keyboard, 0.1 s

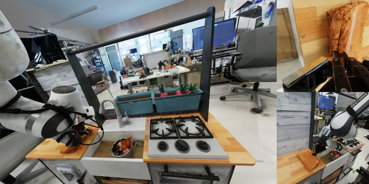R -427 354 380, -41 88 23, -87 -45 18, 9. Camera 403, -8 37 93, 98 21 0

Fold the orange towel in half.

> x9
